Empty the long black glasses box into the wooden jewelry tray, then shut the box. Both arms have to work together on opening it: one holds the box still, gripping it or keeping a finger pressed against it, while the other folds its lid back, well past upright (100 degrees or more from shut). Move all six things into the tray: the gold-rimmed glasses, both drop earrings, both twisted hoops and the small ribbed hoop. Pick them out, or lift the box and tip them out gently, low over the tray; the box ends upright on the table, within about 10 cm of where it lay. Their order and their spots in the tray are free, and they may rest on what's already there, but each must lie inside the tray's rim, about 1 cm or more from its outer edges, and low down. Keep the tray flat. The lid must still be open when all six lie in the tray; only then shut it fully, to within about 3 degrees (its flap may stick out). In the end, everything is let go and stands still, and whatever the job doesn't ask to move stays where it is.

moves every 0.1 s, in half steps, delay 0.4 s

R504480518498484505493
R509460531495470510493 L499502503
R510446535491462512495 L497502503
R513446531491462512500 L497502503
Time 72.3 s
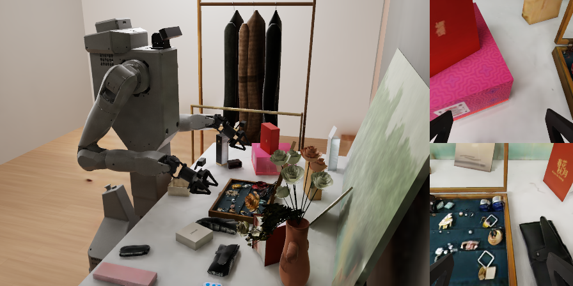C520 R500695625587538468466499406089e353682683 L545690738576558471465498406089e416683813

R515454535493462511500 L499504503
R514460533493462511500
R512468534491462512500
R512474532491462512500
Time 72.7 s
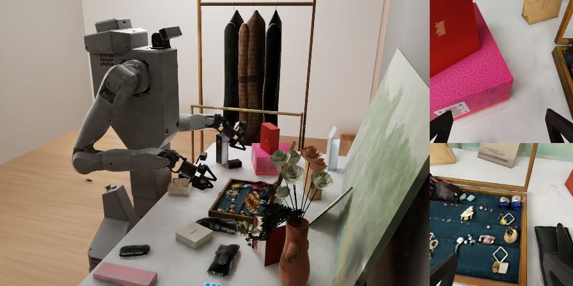C520 R501690632588545485486496401082e351682671 L545690738576558471465498406089e416683813

R511478530491462512500
R511478530491462512500
R510480528491464510500
R510482528493464509500
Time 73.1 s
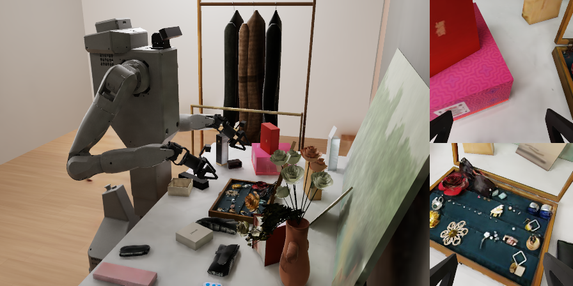C520 R503685641584554508514493401082e353680650 L545690738576558471465498406089e416683813

R508488527493462511500e552460385
R507490525491462512500e558454385
R506492523490462512500e567452391
R508490523490462512500
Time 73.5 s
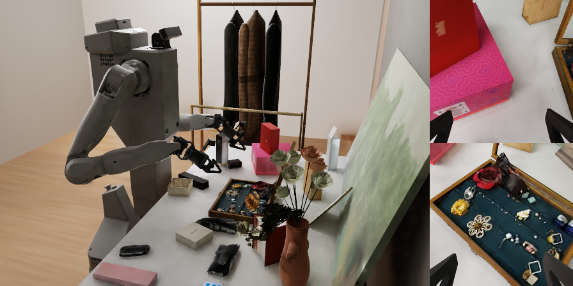C520 R504682649574561528541492409082e359676628 L545690738576558471465498406089e416683813

R509490520491462512500
R510490522493462511500
R509494524493460509500e579458435
R507494525492458507500e581458441
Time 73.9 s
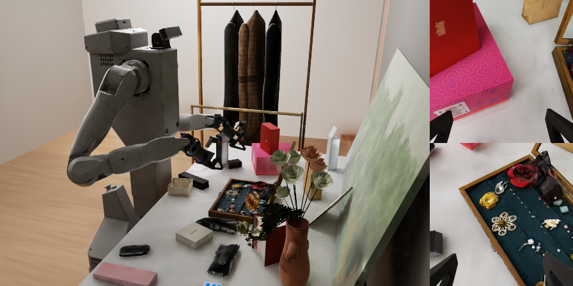C520 R503682657557569544564495424082e369668609 L545690738576558471465498406089e416683813

R507498525489456504500e580462450
R505500526490454502500e577468459
R504502528489452500500e574474469
R504502528490454497500e569482479
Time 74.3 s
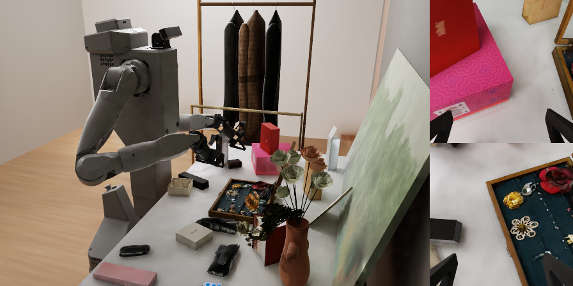C520 R502683664539575554581501441082e381662597 L545690738576558471465498406089e416683813

R504504528492454495500e564488488
R503504526494458494500
R503504526494462494500
R499508528494462496500
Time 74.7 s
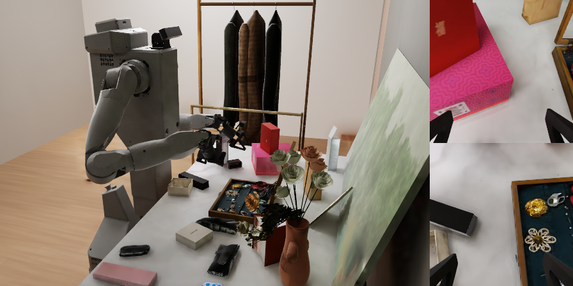C520 R500685670520578559594501466082e393657591 L545690738576558471465498406089e416683813

R498512529494462496500
R499512528494462496500
R497514527496462495500
R497516527496462495500
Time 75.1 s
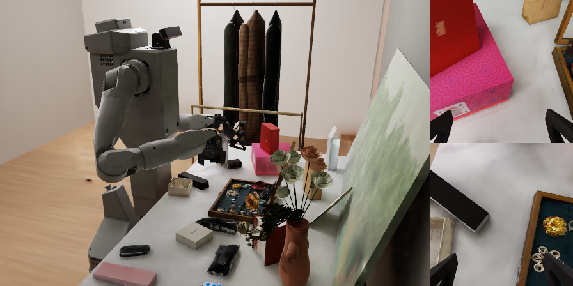C520 R498689676503581559600500496082e403656590 L545690738576558471465498406089e416683813

R492522526494462496500
R493524528494462496500
R492528526494462496500
R492530524494462496500e551490507
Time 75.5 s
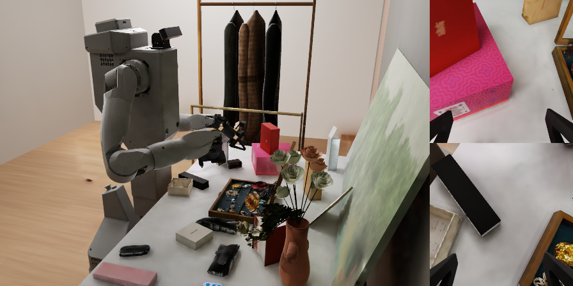C520 R495693682488583555597499523082e411657592 L545690738576558471465498406089e416683813

R493536522495464498500e552484502
R500530513496468495500
R511522507498476494500
R503520509497482497500
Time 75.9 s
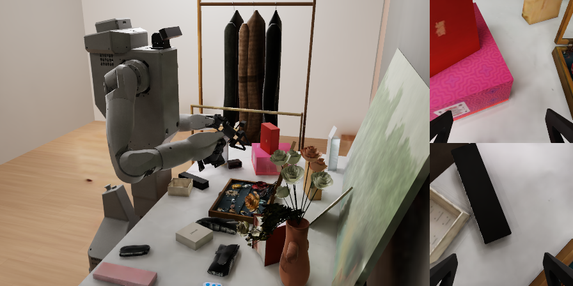C520 R490700687474585546587499549082e419659595 L545690738576558471465498406089e416683813

R497520510497484499500e531484497
R498516507497486499500e533476490
R513504500498490494500
R521500499500492494500
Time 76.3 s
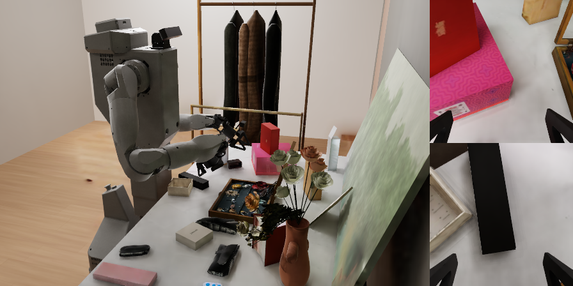C520 R489707690467586539576500565082e426657596 L545690738576558471465498406089e416683813

R508508504499492496500
R502512506499492498500e525484497
R500510506499490498500e528478494
R512498498499494496500
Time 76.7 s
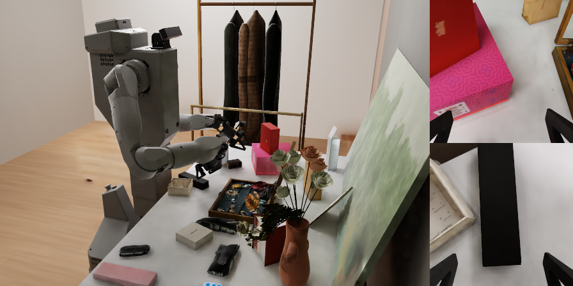C520 R487711691463586534570501572082e430655596 L545690738576558471465498406089e416683813

R520490497
R511494500
R507496502
R505496502
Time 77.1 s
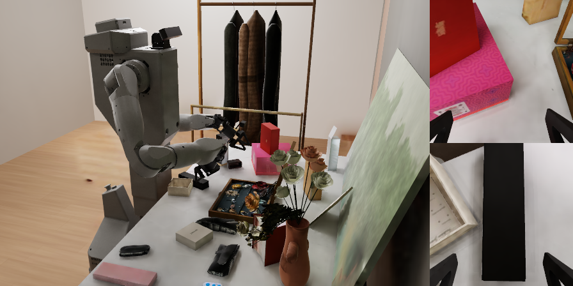C520 R485714692461586532566502575082e433653596 L545690738576558471465498406089e416683813

R505498502
hold
hold
hold
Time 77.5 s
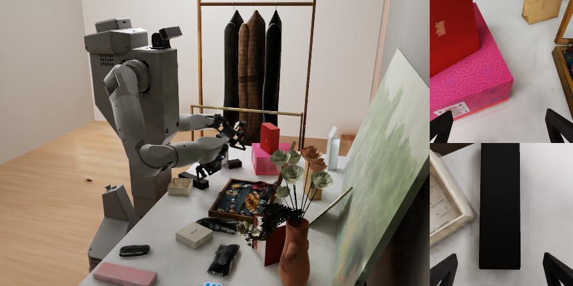C520 R486713691462587531565501576082e434653595 L545690738576558471465498406089e416683813

hold
R499518492
R495538487
R494548489
R490548495 Le518490532
R491542499e501502502 Le523486539
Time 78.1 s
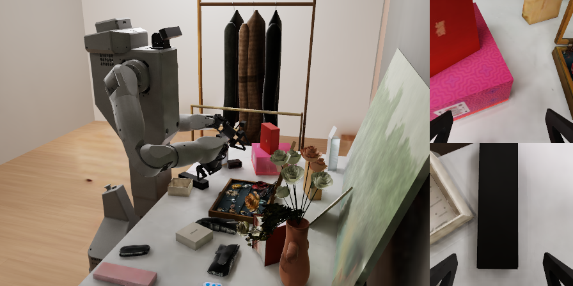C520 R487713692463587531565501576082e434653596 L545690738576558471465498406089e416683813

R494534502e504500501
R498518501500500500464 L503498503
R504502501500502500464 L500498500e505498507
R502498499500502500479 Le505498509
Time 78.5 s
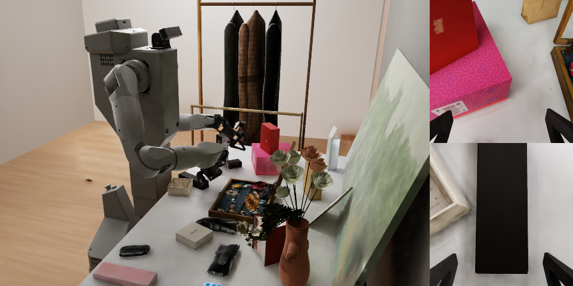C520 R487721690463587532566500575082e433654596 L545691737575558470465497406089e417682815

R502498499500500500493
R502498499500500500493
R502498499500500500493
hold
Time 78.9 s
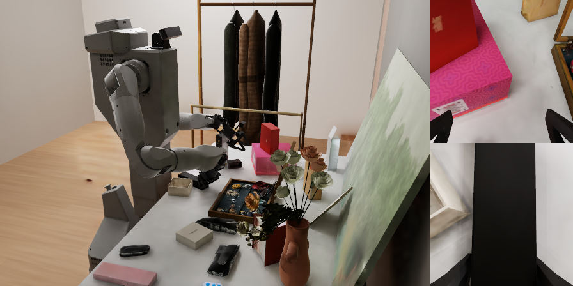C520 R486725690462587532566501576053e433655597 L545691738575559470465498406089e419681818

hold
R504492501500514500490
R505486502500526500490
R504488505500530500490
R493496505501530502490 Le522488530
R493500509501534504490 Le526484537
R495500508503536503490 L503498503
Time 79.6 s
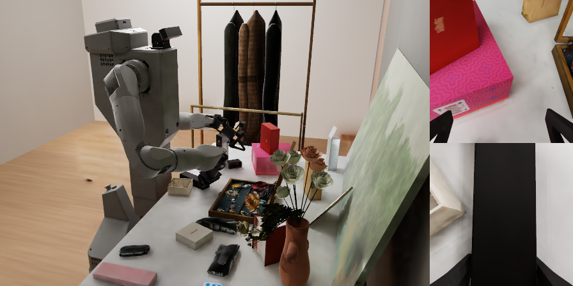C520 R488724690465588533570501571053e432655596 L545691738576558470465498406089e420680820

R496500506503534501490 L497496492508516499493
R493500505501532502490 L486500473513530502493
R494500506501532502490 L481502471518538502500e587446588
R496500508501534502490 L480502475520538501500e597436590
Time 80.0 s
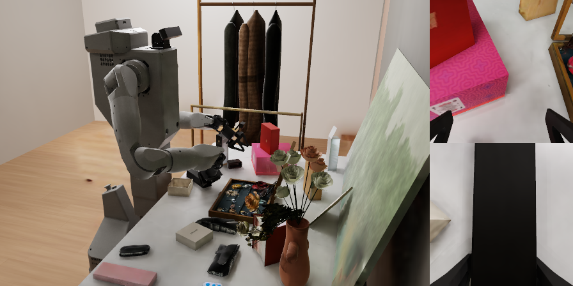C520 R489723691474588540585501553053e427655595 L544691737575559470464497407089e423678824

R495500508501534502490 L468508471520542501500e600428587
R495502508503536501490 L461512469522546501500e602424582
R493502509503532503490 L453518470522548503500e599420575
R490506508501528504490 L447520472522550503500e598420564
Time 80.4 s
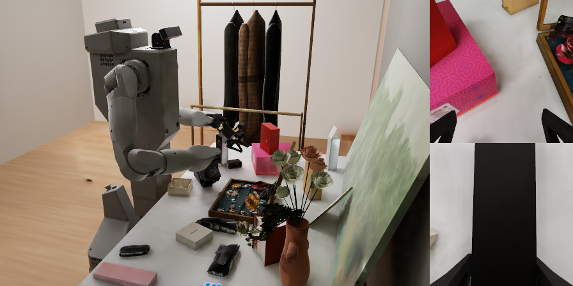C520 R490723692485588545595500531053e421657594 L542691733569562462450503414082e432673833

R492510507501524502490 L441522477524548502500e592422554
R495512508503522501490e465522515 L441522483523546500500e584428544
R491508505505512502516e472516512 L440522488522544501500e571436532
R489506506507504502516 L447518494519540499500
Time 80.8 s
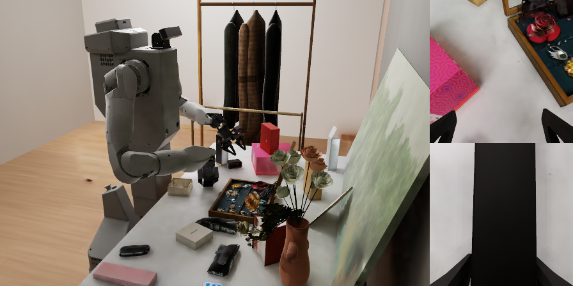C520 R491723693497588547600500506053e414659594 L534694727557567452429510430082e447662845

R490502502517500500511 L447518494516534498500
R496500495527500499500 L444518493515532499500
R493508488520502501500 L458514496511522500500e531478504
R486514486518502504500 L461516499511522500500e531478504
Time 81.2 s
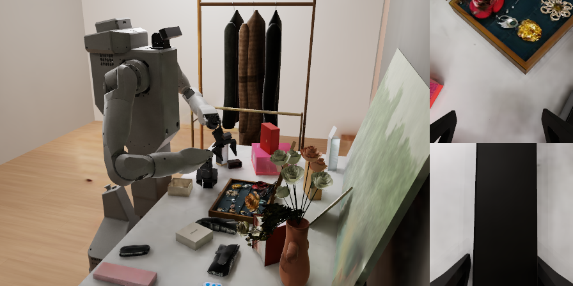C520 R491725694502587549600501494061e409662596 L519700722538576447411516458082e461650853

R489504493526500501500 L463514498510524498500
R493504492523500500500 L463514498510522498500
R491508488517502500500 L465514498509516501500
R493506492515500501500 L468514499507514502500
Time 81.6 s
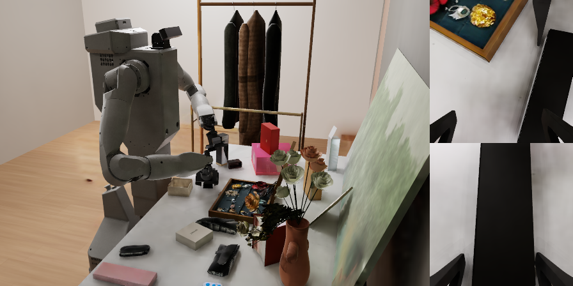C520 R491724693503579562600500494067e404662595 L507705721526581447404517479082e467646854

R494504496513500502500 L478510497504512501500e518492498
R494504496509500501500 L482506498504510501500e520492497
R495502498507500502500 L491502499504506499500
R493504498507500502500 L498500501503504497500
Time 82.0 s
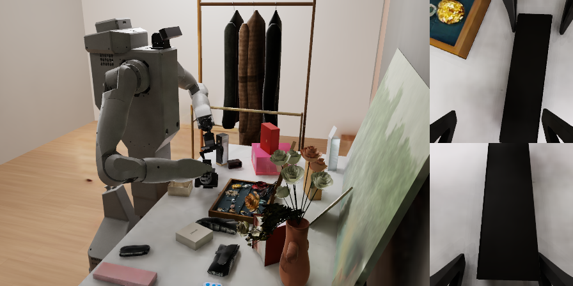C520 R491724693504568573600500495067e400662595 L499708721519584449402518494082e471644854

R495504498507500502500 L490506502504506501500
R493502498507500502500 L487508500503506501500
R493502498507500502500 L487508500503506501500
R495502498 L491504499e514494497
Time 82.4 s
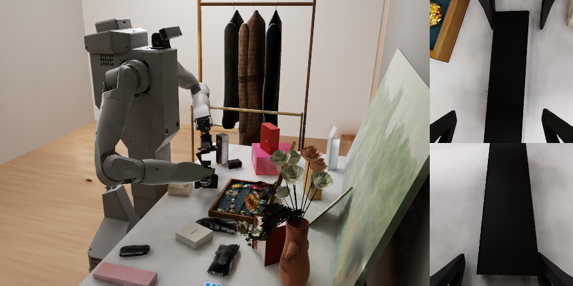C520 R491724692504563578600500494067e399662595 L495710720515585450402518501082e473643853

R494504496 L496502499e512494498
R495502498 L508496499
R495502498 L513494500
R493502498
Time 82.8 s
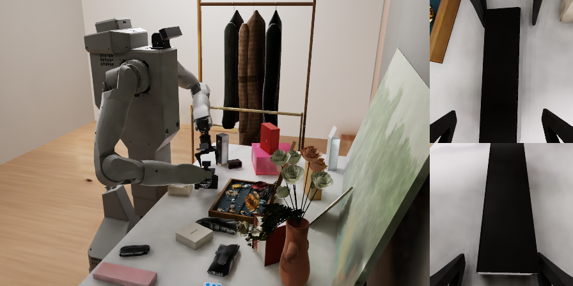C520 R491724692505559581600500494067e398662595 L492711720512586451402517505082e474643853

R494502500
R496502499
hold
hold
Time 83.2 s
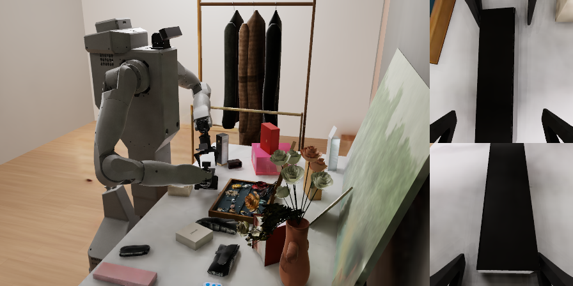C520 R491724692505559581600500494067e398662595 L492711720512586451402516505082e475642853

R499498496 L508520499500504500500
R500498494500502500500 L514534497
R501498496 L514528497502504499500
R501498496 L504522494
R501498497 L499520492
R501498497500502500500 L501522496
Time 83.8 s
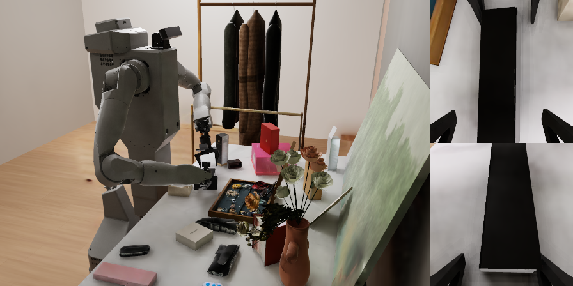C520 R491724691504559581600501494067e398662595 L493713720512586451402517507082e475642852

R501498496 L499522498
L499510496
L497510497
L499512496e509498497
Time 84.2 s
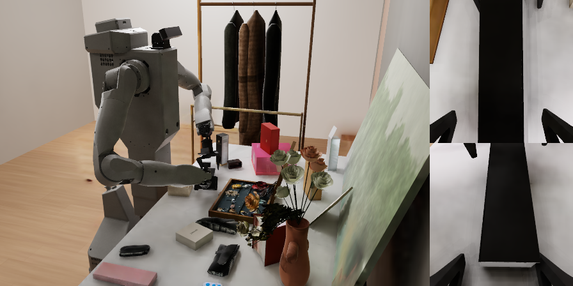C520 R491724690505559581600501494067e397662595 L495718720512587451402518508082e476644851

L497516497e509500495
L503514497
L511504496
L505502496
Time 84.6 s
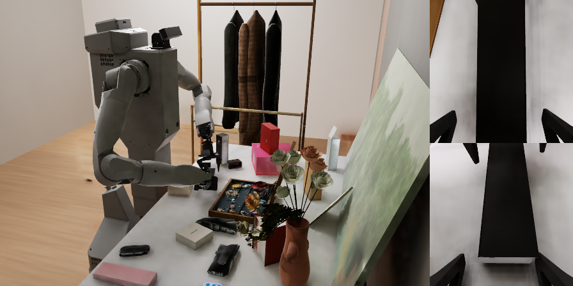C520 R491724690505559581600501493067e397661595 L495721720511587451402518508082e476645850

L501498496
L501498496
hold
hold
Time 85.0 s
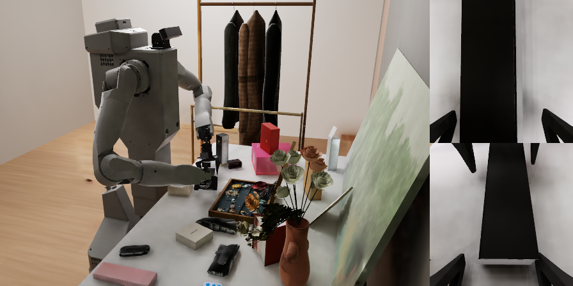C520 R491724690505559581600501493067e397661595 L494724720510587452402516509082e476645850

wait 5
R503498501 L503498501
L504494501
R496500501 L503494501498498490472
R490504502 L501496502499498479472
R492504501 L492500503499500473486
R494506500 L486504503499502473500
